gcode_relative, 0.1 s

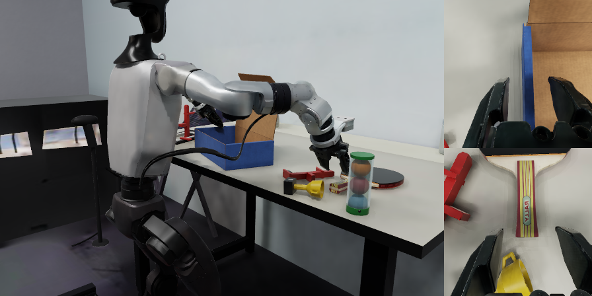R 270 -406 62, 55 1 -83, 0 -100 -1, 49. L 359 149 85, 60 -21 -77, -31 -95 1, 36. Camera -491 -902 317, 62 75 -23, 77 -64 0

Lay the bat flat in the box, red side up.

T1 G91 G1 X0.0 Y0.0 Z0.0 A0.0 B0.0 C0.0 S49.5
T2 G91 G1 X0.0 Y0.0 Z3.5 A-0.1 B-0.9 C0.2 S36.8
